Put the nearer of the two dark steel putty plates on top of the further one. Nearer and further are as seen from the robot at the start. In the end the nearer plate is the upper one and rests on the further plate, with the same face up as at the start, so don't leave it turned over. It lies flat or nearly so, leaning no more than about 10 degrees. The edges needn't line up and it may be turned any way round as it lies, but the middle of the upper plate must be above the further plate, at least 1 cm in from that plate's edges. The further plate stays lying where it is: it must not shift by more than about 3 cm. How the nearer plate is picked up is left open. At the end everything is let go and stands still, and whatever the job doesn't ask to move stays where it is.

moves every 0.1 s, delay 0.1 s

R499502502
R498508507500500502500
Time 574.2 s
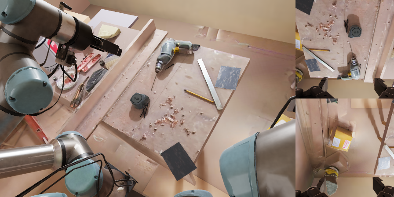C554 R558611296527588540417500556087 L437611377526588540416499555087

R494518516499499504500
R490531527498498506500
R483545539497498508500
R473558550495497509500
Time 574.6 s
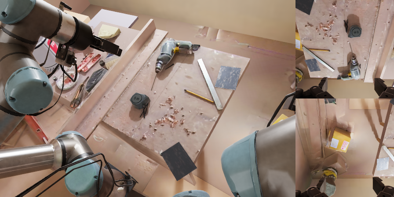C554 R556616300523589540416498555087 L437611377526588540416499555087

R461571559494497510500
R447582565492496511500
R431592568491496510500
R442573552493497508500
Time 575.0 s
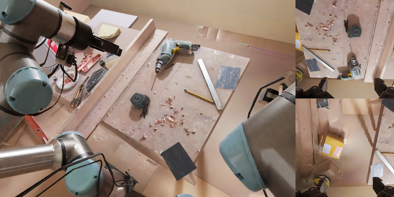C554 R547633315514592535415493553087 L437611377526588540416499555087

R429578550492497507500
R415584545491497505500
R429567534493498504500
R414576530492497503500
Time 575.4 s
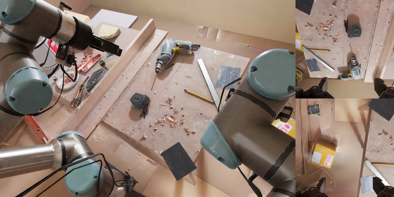C554 R529652327508595529414491551087 L437611377526588540416499555087

R402581522491497501500
R420565515493498501500
R408572508493497499500
R401575498493497498500
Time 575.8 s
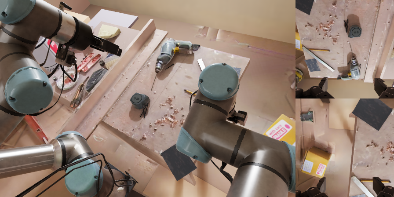C554 R506672333506597522413494549087 L437611377526588540416499555087

R392580488493497497500
R414563486495498497500
R415561478495498496500
R421557471496498496500
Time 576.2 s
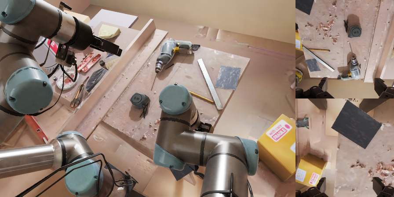C554 R486687331507598518412498548087 L437611377526588540416499555087

R423555466497497495500
R430550464498497496500
R443542466499498496500
R458531473499498497500
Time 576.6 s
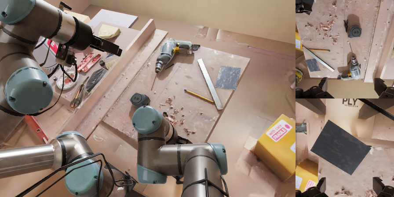C554 R467699324510598516411502546087 L437611377526588540416499555087

R474520482
R485511489
R493506494
R497503497
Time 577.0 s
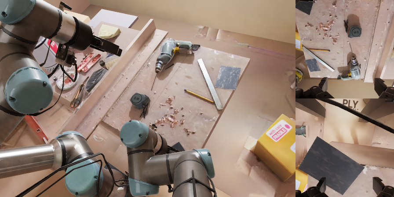C554 R461704320512598515411504545087 L437611377526588540416499555087

R499501499
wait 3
R499504499497500501500
R498508498495500502500
R497511498493499503500
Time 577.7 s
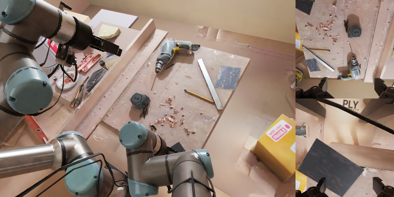C554 R461705319512598514411504545087 L437611377526588540416499555087

R497512498492499504500
R498510499493499504500
R498510499493499503500
R498509499494499503500
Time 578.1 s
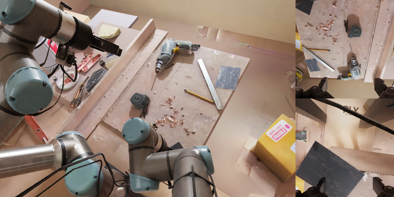C554 R460708318509599508410504544087 L437611377526588540416499555087

R498509499494499503500
R498509499494499503500
R498508499494499503500
R498507500495499503500
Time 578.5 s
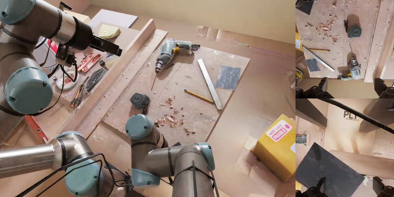C554 R460710318506600503410504543087 L437611377526588540416499555087

R499506500495499503500
R499506500496499502500
R500505500497500502500
R500505500
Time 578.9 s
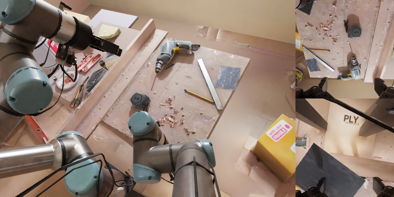C554 R459711318504600499409504542087 L437611377526588540416499555087

R500504500
R501504501
R501504501
R501504501
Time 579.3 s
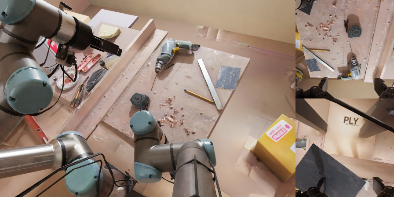C554 R459712318503600498409504542087 L437611377526588540416499555087

R501504500
R501504499
R501503499
R501503500
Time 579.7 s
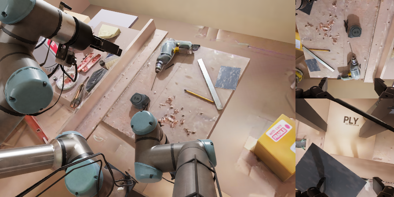C554 R460713318503600498409504542087 L437611377526588540416499555087

R501504500
R501504500
R501504500
R500503500
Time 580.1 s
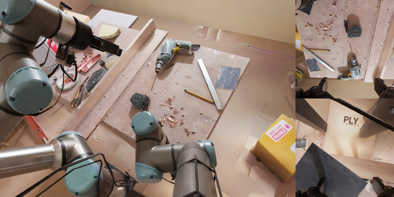C554 R460714318503600498409504542087 L437611377526588540416499555087

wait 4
R501500499
R502499499
R507499497
R513499494
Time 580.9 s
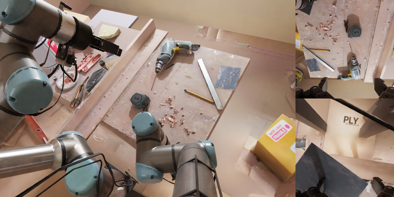C554 R460715317503600498409504542088 L437611377526588540416499555087

R517499492
R520499491
R522499491
R519499492
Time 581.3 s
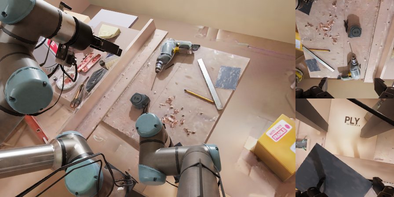C554 R464715315503600498409504542088 L437611377526588540416499555087

R514496494
R510494496
R511493496501499500500
R514493494501498501500
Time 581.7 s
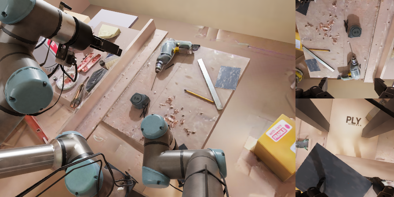C554 R468714314503600498409503542088 L437611377526588540416499555087

R518493493501498502500
R518494493501498503500
R519495492502498504500
R520496492502498505500
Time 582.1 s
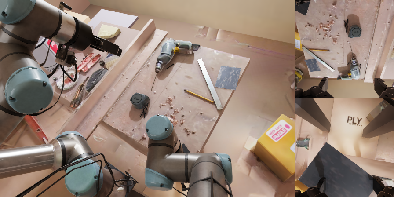C554 R472712312501600499409501540088 L437611377526588540416499555087

R521497492503498505500
R521497492503498505500
R518497493502498505500
R517498494502498505500
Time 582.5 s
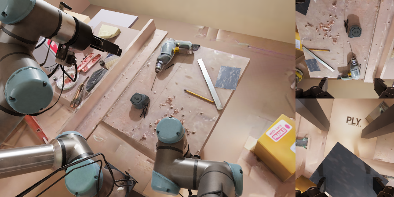C554 R476712310497600501408497539088 L437611377526588540416499555087

R516498494502498505500
R515499494502498504500
R514499494502499504500
R513499495502499503500
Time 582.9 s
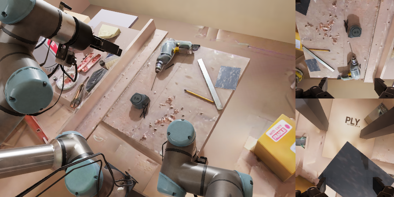C554 R480711309493600503408492537088 L437611377526588540416499555087

R511499495501499503500
R510499496501499503500
R509499496501499503500
R508500496501499503500
